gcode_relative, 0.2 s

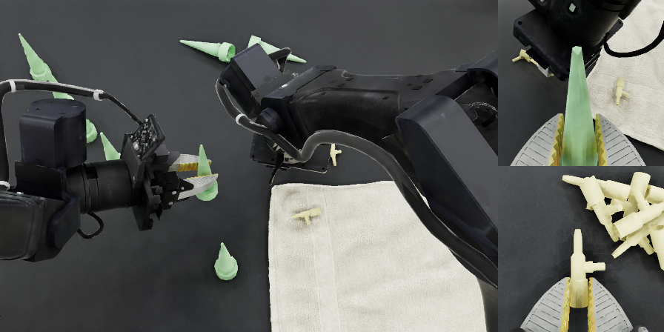R 385 -70 29, 37 -13 -92, -26 -96 3, 8. L 305 56 119, 29 -88 -38, -93 -35 9, 17. Camera -15 1 716, 48 0 -88, -4 -100 -2

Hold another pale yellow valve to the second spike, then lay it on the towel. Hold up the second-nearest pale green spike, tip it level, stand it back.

T1 G91 G1 X-8.1 Y2.7 Z6.8 A1.7 B1.5 C8.3 S0.0
T2 G91 G1 X5.2 Y-8.0 Z9.8 A-0.4 B0.1 C-7.1 S0.0
